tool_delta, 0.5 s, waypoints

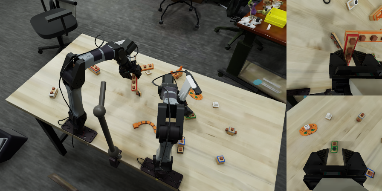R 246 955 695, 69 71 16, 27 -4 -96, 50. L -47 933 899, 36 92 17, 93 -35 -9, 31. Camera 1064, 0 78 63, 100 0 0

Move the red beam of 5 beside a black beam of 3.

R526542454501482493501 L456507529524475581469
